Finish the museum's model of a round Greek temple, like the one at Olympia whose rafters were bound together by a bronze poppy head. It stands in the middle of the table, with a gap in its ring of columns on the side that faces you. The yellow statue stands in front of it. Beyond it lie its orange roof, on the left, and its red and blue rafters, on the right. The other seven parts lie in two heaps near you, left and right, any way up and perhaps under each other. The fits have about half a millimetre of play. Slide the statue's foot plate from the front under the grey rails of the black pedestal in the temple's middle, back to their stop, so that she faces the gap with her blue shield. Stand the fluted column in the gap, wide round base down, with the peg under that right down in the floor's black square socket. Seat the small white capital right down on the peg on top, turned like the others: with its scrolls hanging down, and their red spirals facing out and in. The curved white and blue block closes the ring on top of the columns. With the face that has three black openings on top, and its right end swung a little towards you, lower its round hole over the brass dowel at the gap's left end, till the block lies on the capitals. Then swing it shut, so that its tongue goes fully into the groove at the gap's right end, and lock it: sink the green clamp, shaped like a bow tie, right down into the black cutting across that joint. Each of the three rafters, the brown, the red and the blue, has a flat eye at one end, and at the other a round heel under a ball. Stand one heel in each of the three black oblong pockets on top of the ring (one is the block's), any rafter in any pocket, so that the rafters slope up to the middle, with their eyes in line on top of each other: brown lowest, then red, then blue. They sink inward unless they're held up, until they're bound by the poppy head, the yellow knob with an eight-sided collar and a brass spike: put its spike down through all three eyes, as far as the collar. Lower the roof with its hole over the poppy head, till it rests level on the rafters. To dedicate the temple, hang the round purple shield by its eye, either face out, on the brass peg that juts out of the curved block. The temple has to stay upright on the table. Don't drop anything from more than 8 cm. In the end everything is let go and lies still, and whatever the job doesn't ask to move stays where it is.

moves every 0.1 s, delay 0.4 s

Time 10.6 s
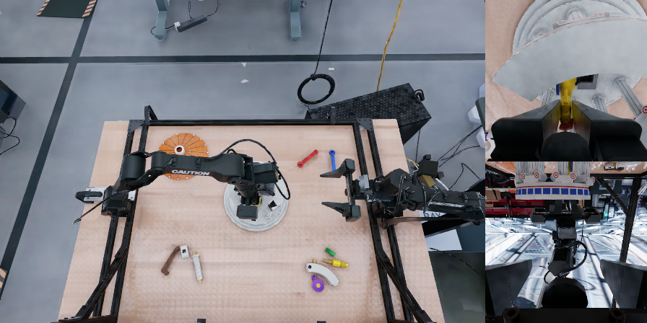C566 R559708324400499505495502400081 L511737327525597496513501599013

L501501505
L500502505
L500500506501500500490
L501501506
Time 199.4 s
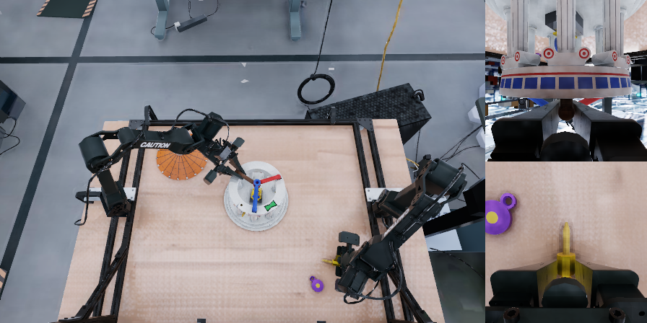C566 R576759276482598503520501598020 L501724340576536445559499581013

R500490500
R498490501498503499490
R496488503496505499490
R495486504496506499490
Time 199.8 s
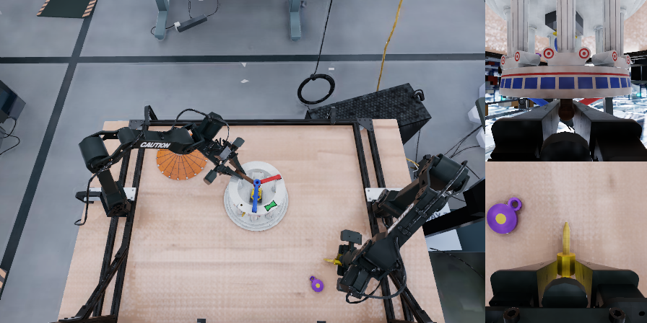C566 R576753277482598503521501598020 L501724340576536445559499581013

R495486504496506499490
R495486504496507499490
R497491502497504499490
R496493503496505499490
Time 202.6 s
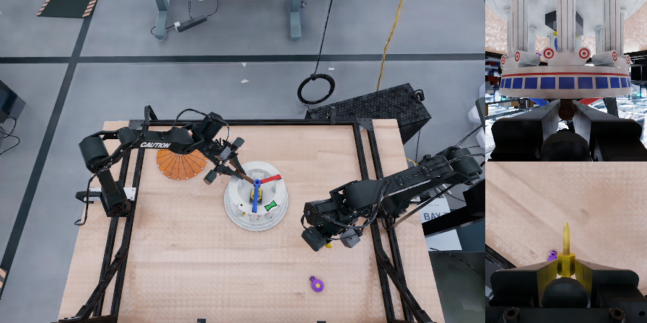C566 R559730291484593466580533550020 L501724340576536445559499581013

R492492506493508499490
R490491508492509499490
R493493506494507499490
R493492505494507500490
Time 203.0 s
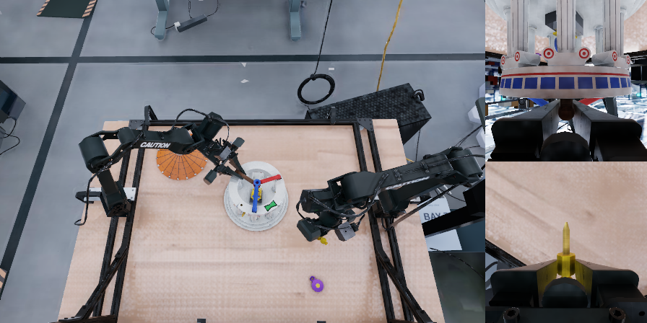C566 R556728293481590460585535538020 L501724340576536445559499581013

R492492506493508499490
R490490508493509499490
R492493506494507499490
R492493506494507500490
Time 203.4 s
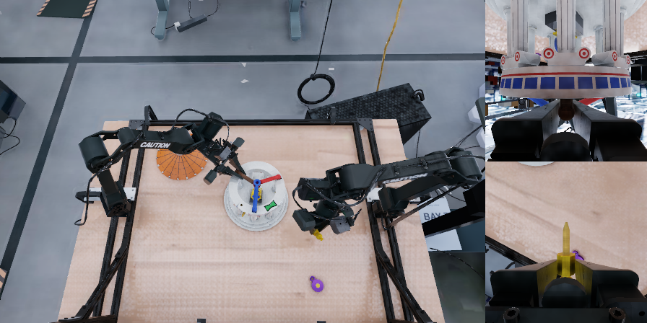C566 R553725296477586454589537525020 L501724340576536445559499581013

R491492506493508500490
R491491508492508499490
R492492506493507499490
R492492506493507500490
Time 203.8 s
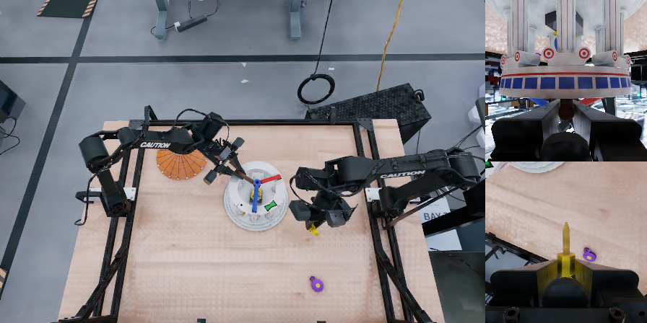C566 R550721299472582449592538512020 L501724340576536445559499581013

R491492507493507500490
R490491508493508499490
R491492506493507499490
R491491507493507500490
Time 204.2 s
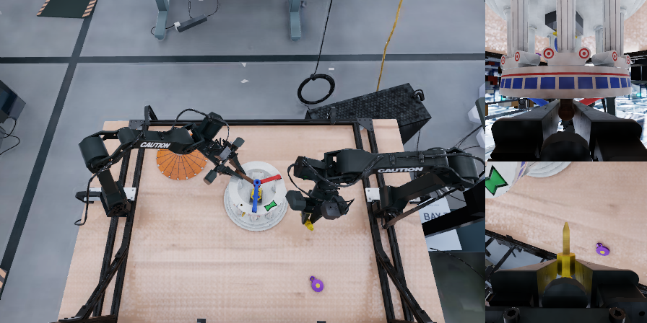C566 R547718301467577445592538498020 L501724340576536445559499581013

R491492507493507500490
R491491507493507500490
R491491508493507500490
R490490508493507501490
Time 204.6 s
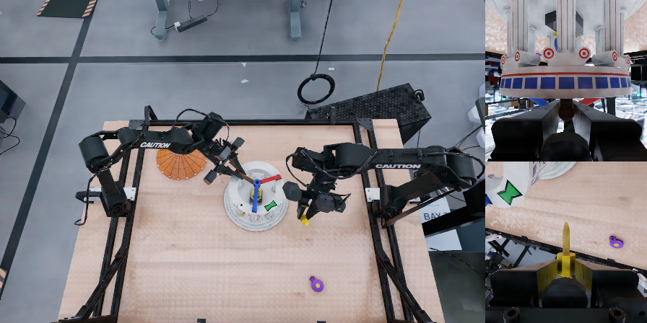C566 R543715304461571441592537484020 L501724340576536445559499581013

R490491508492507501490
R490491508492507500490
R491491507493507500490
R493493505496504501490
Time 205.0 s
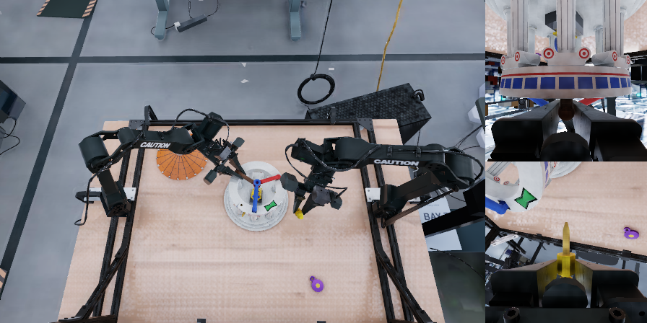C566 R539711308455565439589535472020 L501724340576536445559499581013

R493494505495504501490
R492493507494505501490
R490492508493506501490
R491492507493506500490
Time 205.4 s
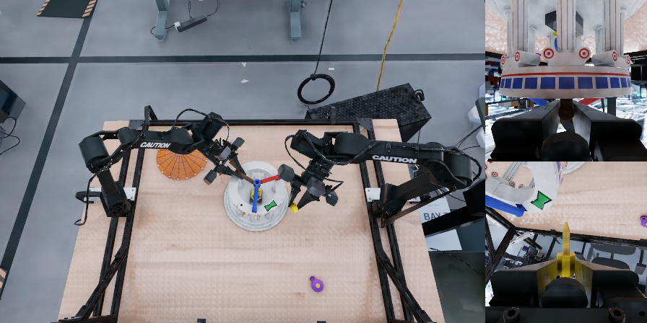C566 R536708310449559438586532460020 L501724340576536445559499581013

R493493506494504500490
R492494507494504501490
R490494508493505501490
R489494508493506501490
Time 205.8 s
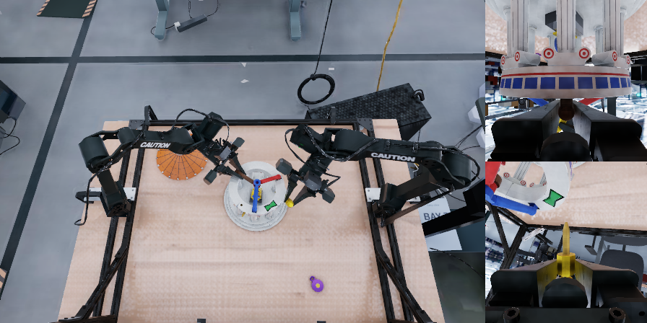C566 R532705313443553437582530451020 L501724340576536445559499581013

R489495508492506500490
R492496507494504501490
R492497507494504501490
R490497508494505501490
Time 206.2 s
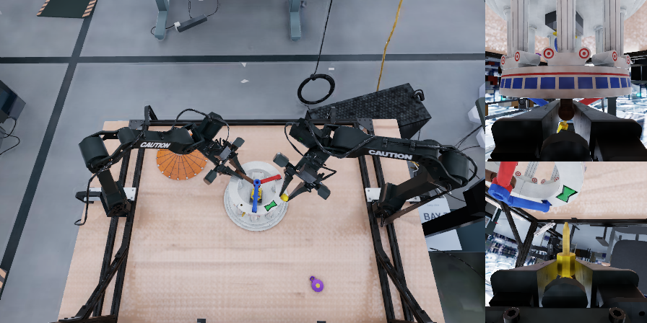C566 R528702316438547437578527443020 L501724340576536445559499581013

R488497509492505501490
R489497509492505500490
R492498507494504500490
R492499507494503500490
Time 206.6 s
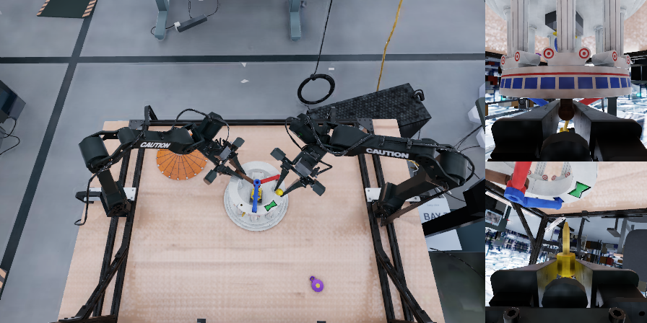C566 R525701320433540438573523436020 L501724340576536445559499581013

R491500508494503501490
R490499508494503501490
R491500507494503500490
R493500506494503500490
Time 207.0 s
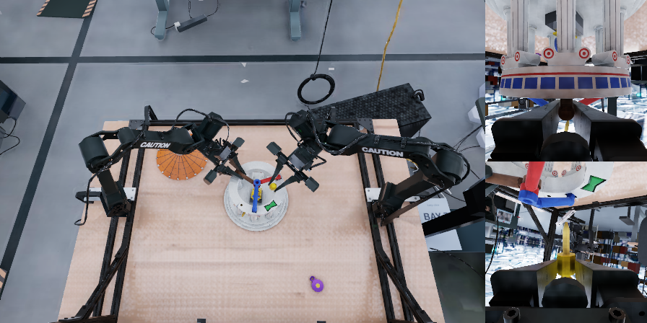C566 R521700323429534438569517430020 L501724340576536445559499581013

R493500506495503501490
R494501505496502500490
R495502505497501500490
R496502504497501500490
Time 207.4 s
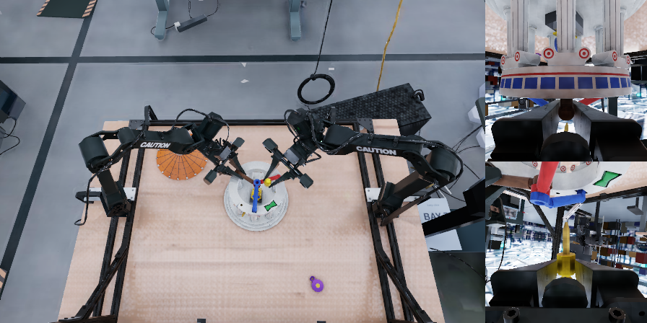C566 R517699326426528439566512425020 L501724340576536445559499581013

R496502504497501500490
R496503503497501500490
R496502503
R496502503498500500490
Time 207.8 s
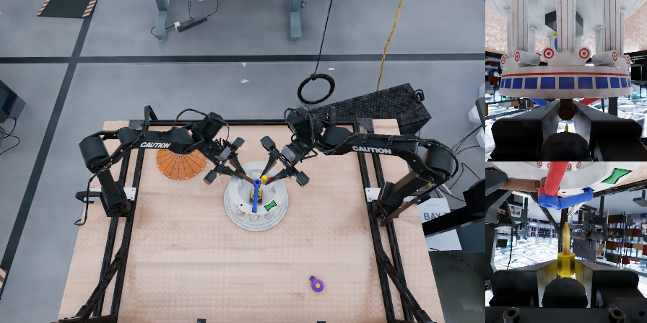C566 R515700328424525440564509423020 L501724340576536445559499581013

R497502503497500500490
R496502503497501500490
R496501503
R496503503498501500490
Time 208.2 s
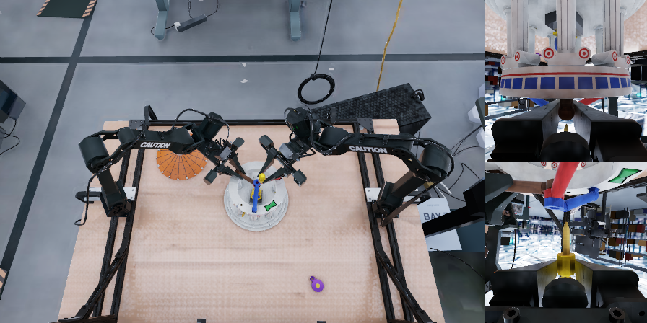C566 R513701329424523440563507423020 L501724340576536445559499581013

R497502503497501500490
R497502502497500500490
R497503504497501500490
R497502502
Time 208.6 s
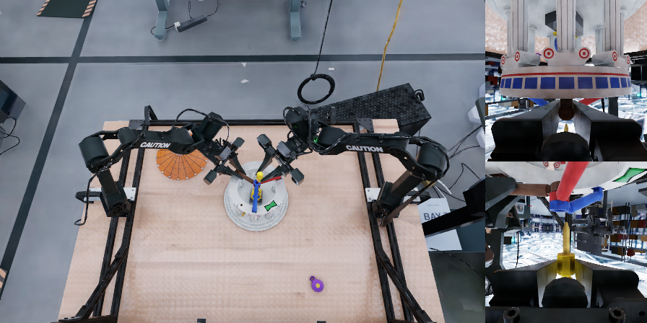C566 R512701331423521440562505422020 L501724340576536445559499581013

hold
hold
hold
hold
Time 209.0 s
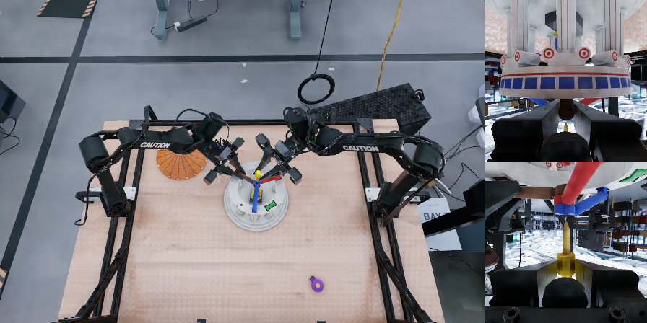C566 R511702332422518440561502421020 L501724340576536445559499581013

R500505500
R500509500499500500490
R500509500
R500508500
R500508500
R500506500
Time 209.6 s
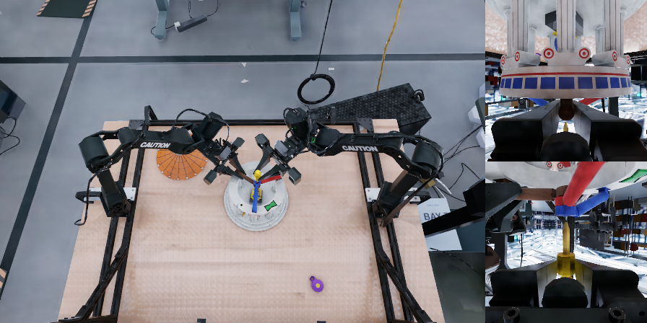C566 R511703332422518440561502421020 L501724340576536445559499581013

R500505500
R500507499
R501508500
R501506500
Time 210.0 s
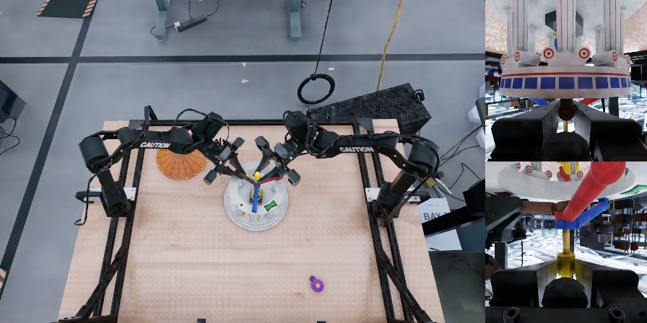C566 R510706332422517440561501421020 L501724340576536445559499581013

R500506499
R500506500
R500504500
R500504499
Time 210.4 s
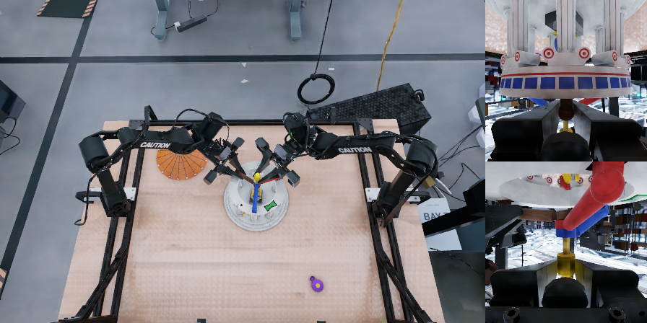C566 R511708332422517440561501421020 L501724340576536445559499581013

R501505499
R501506500
R500505500
R500505500
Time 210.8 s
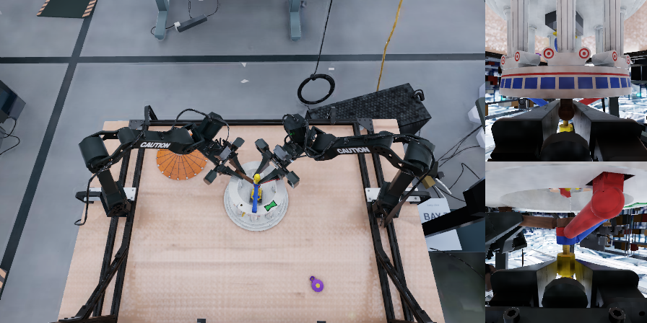C566 R510710332422517440561501421020 L501724340576536445559499581013

R500506500
R500507499
R500507500
R500507500
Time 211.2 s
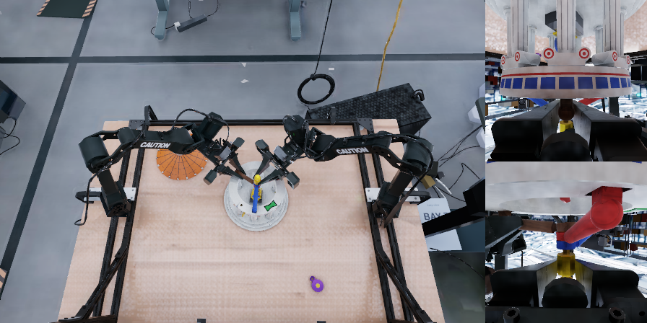C566 R511711332422517440562502421020 L501724340576536445559499581013

R500503500
hold
hold
R500502500
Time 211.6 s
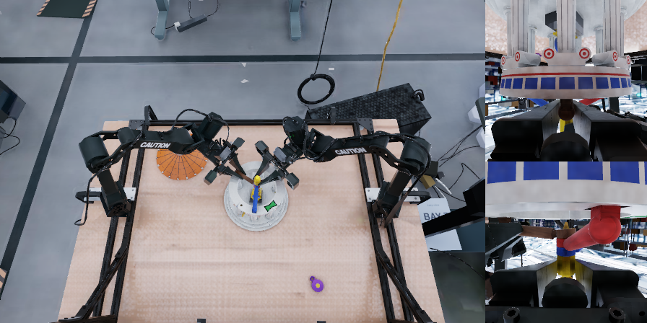C566 R511713332422517440562501421020 L501724340576536445559499581013

R500502500
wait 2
R500501500499500500514 L500500500500500500514
R500501500499500499511 L500499500500500500510
R500501500500500499510 L500500499500500500508
R500498500 L501500500
R500497500
hold
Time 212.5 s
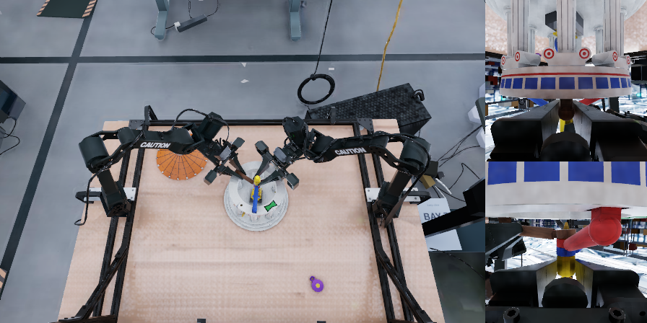C566 R510714332422518440561500421029 L501724340576536446559500581022

hold
hold
R505499504 L496497502
R509498507 L492497506
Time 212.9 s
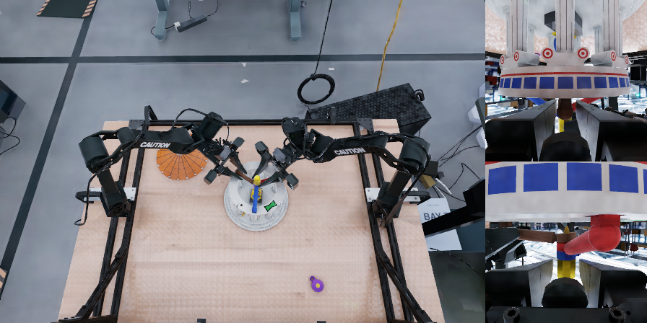C566 R510714332422518440561500421030 L501724340576536446559499581022

R512498508 L489496507
R512498508 L489496506
R509498507 L492496505
R509501502500501498500 L491500505501499501500
R510502498500502496500 L489501507501497501500
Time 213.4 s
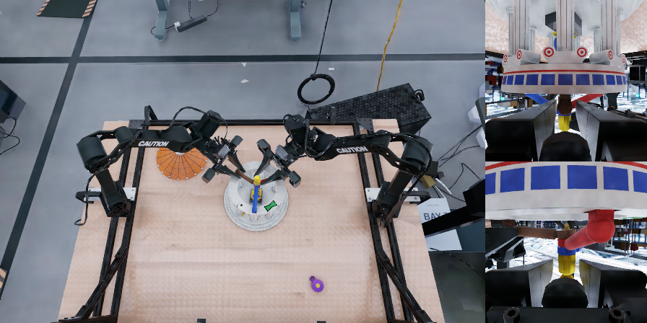C566 R513713334422517440561500421030 L499722342576536446558500581022

R512502497499503494500 L487502507501497501500
R512502498499503494500 L487503508501497502500
R512503498499503494500 L487502508502496502500
R511502497499502495500 L487502508502496502500
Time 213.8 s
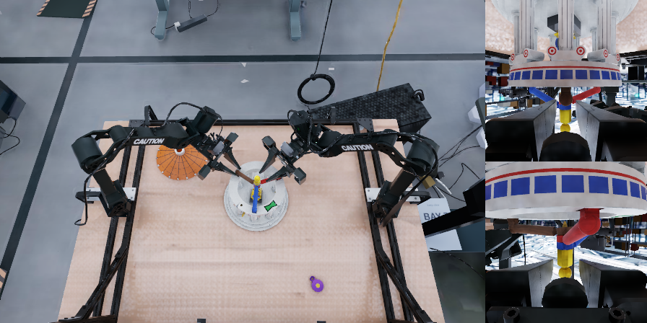C566 R517713335422519441560498420030 L495722344576537447557499582022

R507502498499501496500 L492502504
R506502497500501497500 L492502504500498501510
R507503496500502496500 L489504505501497502510
R509503495500503495500 L487505507502495502507
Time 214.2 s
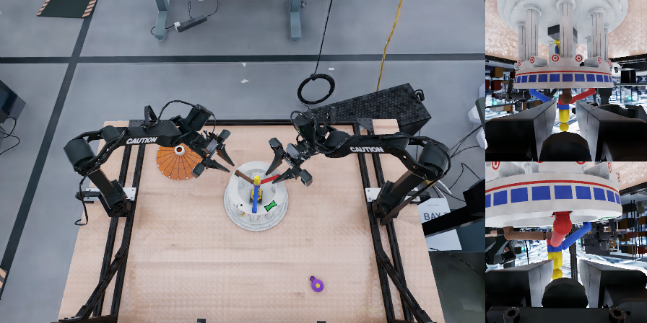C566 R522714334421525443557492418030 L490722347578540452553499585022

R509503495499503494500 L487505507502495502500
R509503495499503494500 L487505506502496502500
R509503495500503494500 L487505507501496503500
R509504495500503494500 L488505506501496503500
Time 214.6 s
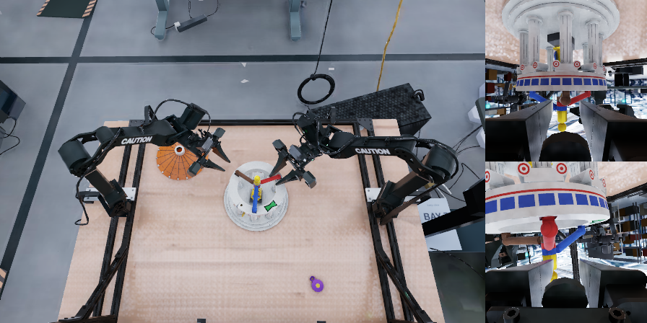C566 R525714333421529445554489417030 L486723350579542456549498587032

R508503495500502495500 L488505506501496503508
R508502495500502495500 L487505507502496503508
R509502495500503495500 L487505507502496502505
R510503495500503494500 L487505507501495502500
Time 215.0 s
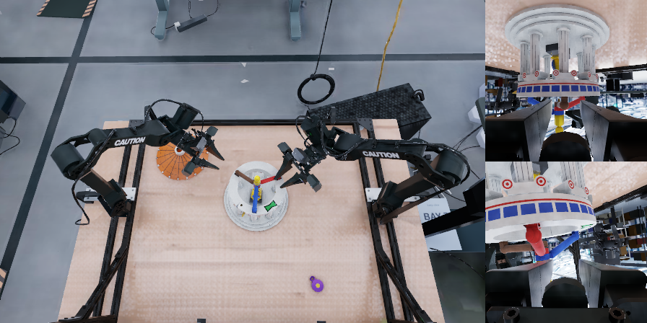C566 R528715331422535448550485415030 L481725352580546462544499590032

R510504495500503494500 L487506507501495503500
R509503495500503495500 L488505507501496503500
R508503495500503495500 L487505507501496503500
R506502497500502496500 L491504504501497502500
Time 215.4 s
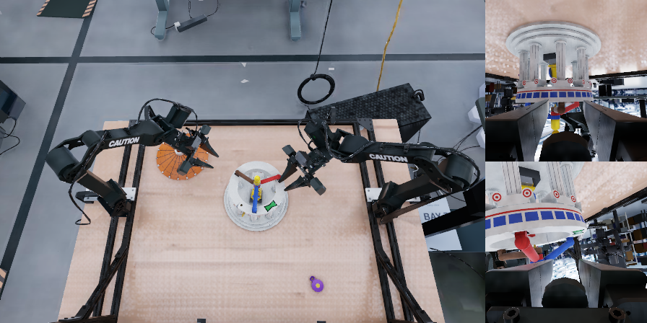C566 R532716329423540451546481413030 L476727355581549467539498592040

R507503496501501496500 L491504504501497502508
R508503495501502496500 L489504505501497503508
R509503495501503495500 L487504507501497503505
R509504495501503495500 L487505507501496503500
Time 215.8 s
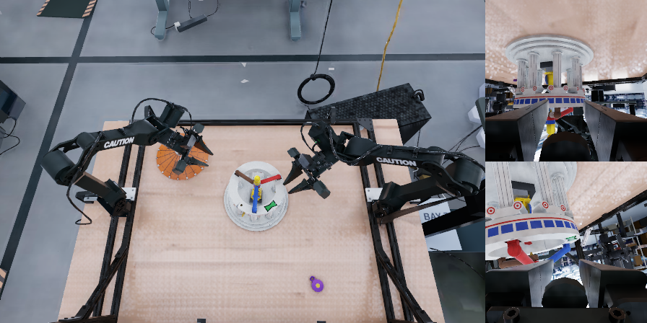C566 R535717327424545453541479412030 L471728358580553473533498594040

R509503495501503495500 L488505507501496503500
R509503495501503495500 L487506506501496503500
R510503495501503495500 L487505507501497503500
R507502497501502497500 L491504505
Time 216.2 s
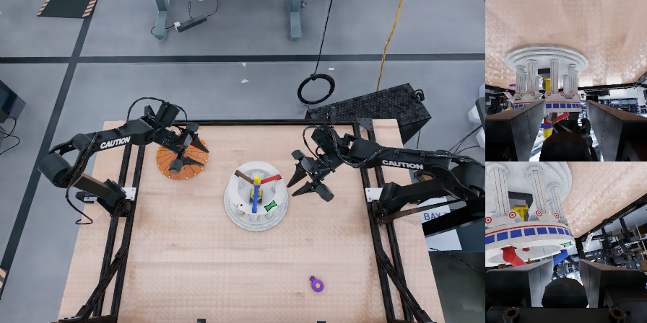C566 R538718325425551457537478410030 L467730360579556477530497595047

R507503497501502497500 L491503505500498502505
R508503496501503496500 L489504505500497502505
R510504494502503495500 L487505507501496503500
R510504494502503495500 L488505507501496503500
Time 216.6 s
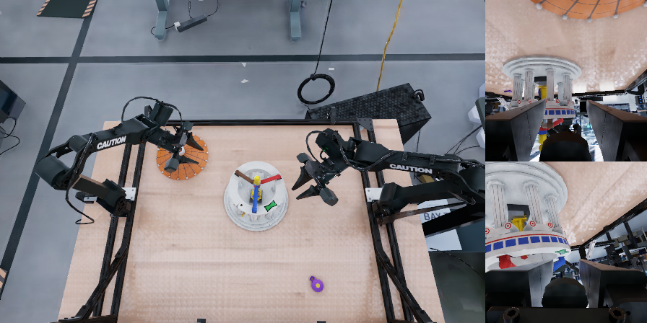C566 R542719323427556460533477408030 L462732363578560481526497597047

R510503495502503495500 L488505506500497503500
R510503495502504495500 L487505506500497503500
R510503495502504495500 L487505507501497503500
R506502497501502497500 L491503505501498502500
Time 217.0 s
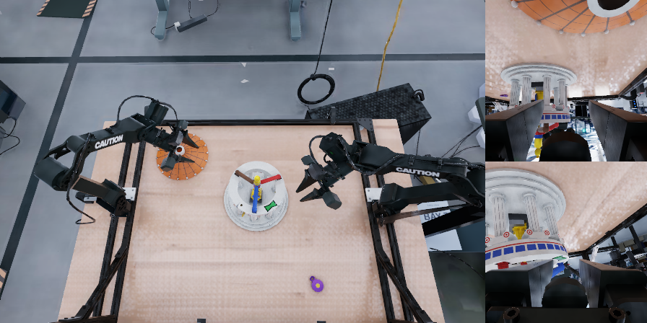C566 R545720321429561464528478407030 L458733365577562485521497598052

R506502497502502497500 L492503504500498502500
R509503496503503497500 L490504505500497503500
R511503494503503496500 L487505506500497503500
R511504495502504496500 L487505507500497503500
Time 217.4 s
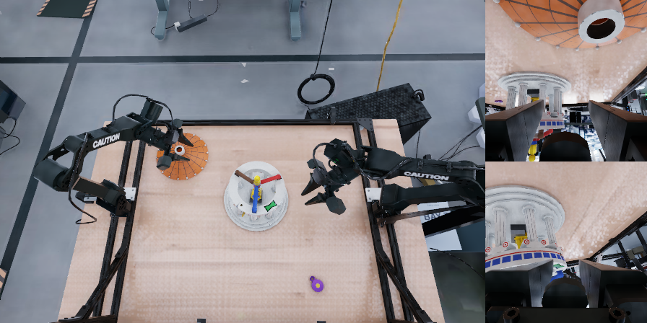C566 R548721319431566468522478405030 L453735368575565489517497598052

R510503495503503496500 L487505507500497503500
R510503495503503496500 L488505507500497503500
R510503495503503496500 L488504506500497503500
R507502496502502498500 L491503505500498502500
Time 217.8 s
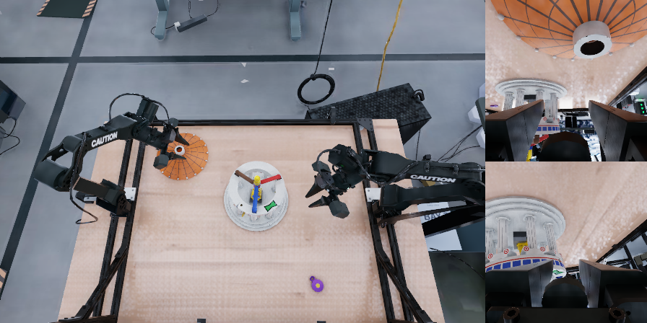C566 R552722317433570474518481404030 L448736370573568491514498599052

R506503497502502498500 L492503504500499502500
R507503498502503498500 L492503504500498502500
R508503497503503498500 L492503504
R506502497502502498500 L493503504500498502500
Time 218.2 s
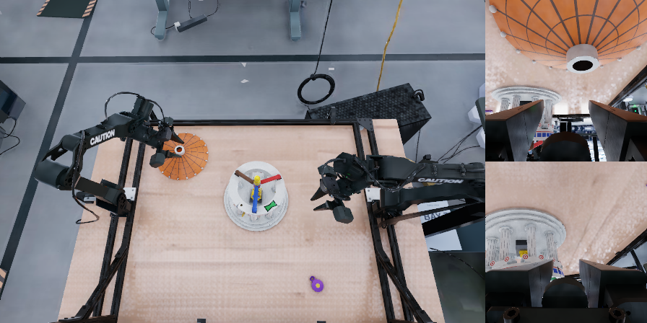C566 R556723315436574479513484402030 L444738372570571494510499600052

R505502497502501498500 L494503503
R505501498502502499500 L494503503499499502500
R505501497 L494502503
R504501498501502499500 L495502502500499501500
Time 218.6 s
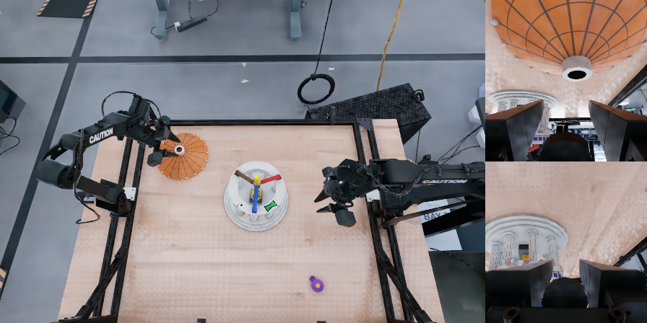C566 R558724314437576483510487401030 L441739374569572496508498600052

R504502498 L496502503
R504502499502501498500 L496502502499499501500
R504501499 L495502502499499502500
R504500498501501499500 L496501502
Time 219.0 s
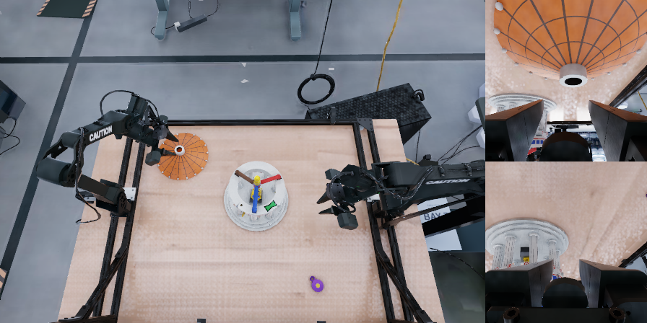C566 R560724313438577485509488401030 L439740375568574496507499600052

R504501499501502499500 L496502502500499501500
R504501499 L496502502
R504501498502501499500 L495502502500499501500
R504502498 L496502502
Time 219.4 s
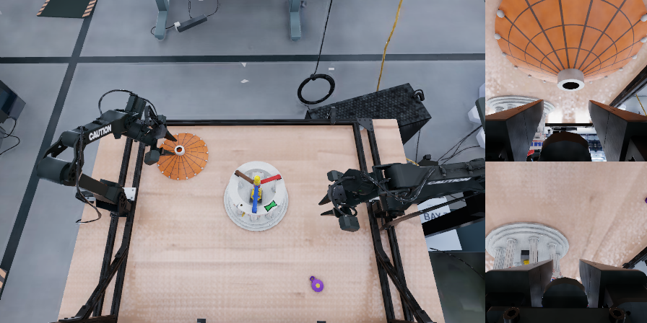C566 R561725312439578488507490401030 L437740376566575497505500600052

R503501498502501499500 L496502502500499501500
R503501499 L497502502
L498501501
hold
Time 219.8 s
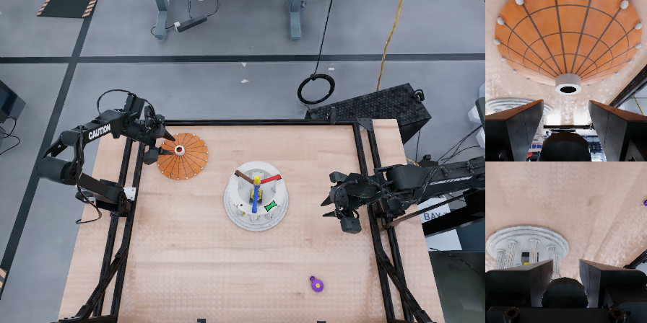C566 R563725312440579490506492400030 L435741377565576498504500600052

hold
hold
L505507500
L508511500
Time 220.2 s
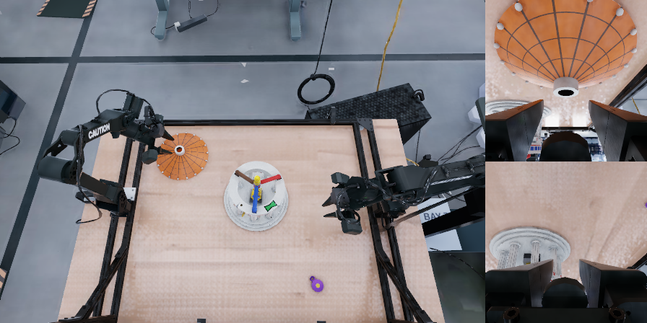C566 R563725311440580492505493400030 L435741377565576498503500600052

L509513499
L506509499
L506507499
L505506499
L505506500
L504505499
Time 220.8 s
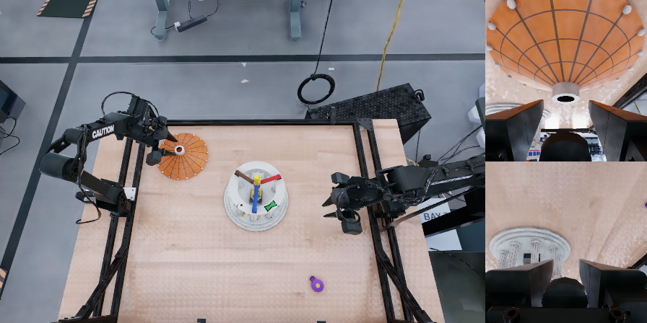C566 R563725311440580492505493400030 L438745377565576498503499600052

L503504499
L503504500
L503505500
L503504500
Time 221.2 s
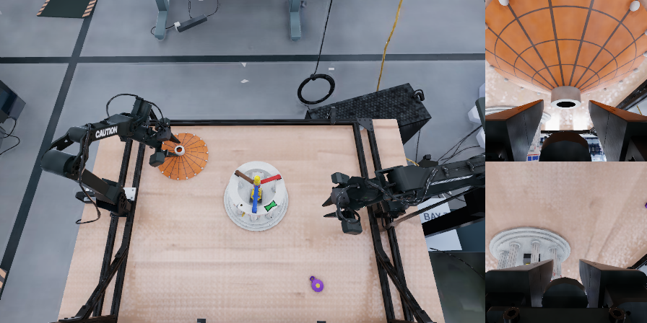C566 R563725311440580492505493400030 L439747377565576498503499600052

L502503499
hold
L500501499499500501460
L500500499499500501460
